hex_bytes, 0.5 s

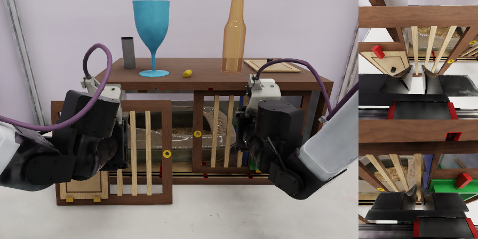R 160 268 553, 0 -1 100, 100 -1 0, 11. L -141 282 466, 0 29 96, 100 0 0, 27. Camera 425, 0 40 92, 100 0 0

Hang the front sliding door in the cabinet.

81585180081682280BB32800800800800800800B15
